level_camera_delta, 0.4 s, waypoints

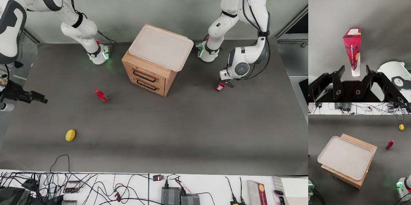R 567 933 560, 30 86 41, -81 0 59, 76. Camera 1046, -3 94 34, 100 4 0

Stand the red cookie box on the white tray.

R500520500500500501460
